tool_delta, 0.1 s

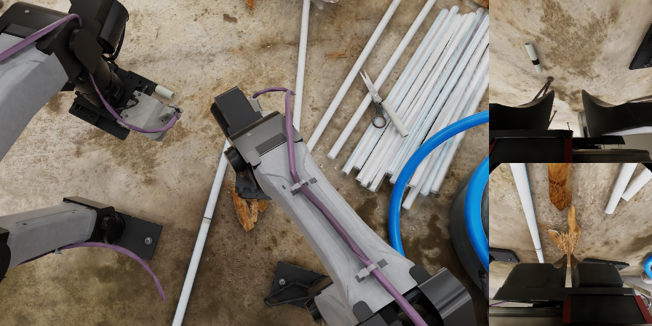R 21 624 53, 0 100 -2, 100 -1 -7, 6. L -251 576 218, 0 100 -2, -45 -2 -89, 58. Camera 696, 0 98 18, 100 0 0

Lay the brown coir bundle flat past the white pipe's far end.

R516497496500501501494 L500500500500500500501
